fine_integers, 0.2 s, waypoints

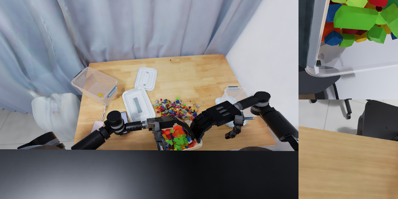R 311 -391 166, -96 23 -14, 25 66 -71, 108, tips -36 85 168, 42 201 220, 38 229 196, 37 246 163. L 262 -124 180, -68 -63 39, -24 69 69, 108, tips -31 -93 164, 33 -208 206, 27 -234 181, 24 -251 149. Base. Camera 114 1 904, 50 1 -86, 1 -100 0
31094,-39066,16601,-8461,-15029,4201,10808,-3553,8474,16775,4232,20135,22015,3832,22871,19608,3706,24587,16319,26152,-12448,17950,8356,-8259,-826,10811,-3117,-9250,16374,3297,-20829,20613,2707,-23371,18097,2415,-25066,14889,0,0,0

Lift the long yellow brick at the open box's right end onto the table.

31052,-39077,16349,-8382,-14963,4043,10811,-3561,8448,16809,4271,20148,22024,3836,22873,19610,3739,24596,16323,26150,-12611,17948,8365,-8264,-829,10820,-3088,-9241,16416,3316,-20838,20618,2722,-23379,18101,2413,-25071,14893,0,1,-6
